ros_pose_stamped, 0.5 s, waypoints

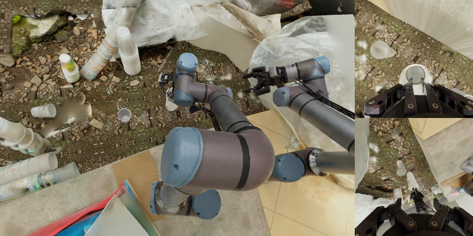R 408 -168 366, 22 77 -59, -83 47 29, 87. L 507 108 196, 0 0 -100, -49 87 0, 25. Camera 173 378 1125, 21 -24 -95, -33 -93 16
right_pose: {position: {x: 0.4076, y: -0.1678, z: 0.3655}, orientation: {x: -0.395, y: 0.800, z: 0.333, w: 0.304}}
right_gripper: {position: 0.0874}
left_pose: {position: {x: 0.5067, y: 0.1082, z: 0.1956}, orientation: {x: -0.255, y: 0.967, z: -0.001, w: 0.001}}
left_gripper: {position: 0.0245}

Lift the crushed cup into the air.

right_pose: {position: {x: 0.4304, y: -0.0984, z: 0.3609}, orientation: {x: -0.388, y: 0.803, z: 0.350, w: 0.284}}
right_gripper: {position: 0.0710}
left_pose: {position: {x: 0.5425, y: 0.2700, z: 0.2221}, orientation: {x: -0.362, y: 0.931, z: 0.026, w: 0.038}}
left_gripper: {position: 0.0252}
